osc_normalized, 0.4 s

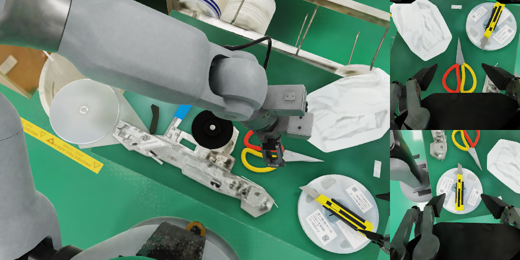R 281 -321 110, 11 41 -91, 97 -25 0, 79. L 373 -132 81, 9 -50 -86, -99 -17 -1, 98. Camera 125 -8 780, 28 11 -95, 35 -94 0

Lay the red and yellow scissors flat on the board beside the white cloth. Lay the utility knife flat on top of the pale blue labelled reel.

[-0.001, 0.002, 0.002, 0.000, 0.000, 0.000, -0.63, 0.001, -0.002, 0.001, 0.000, 0.000, 0.000, -1.00]
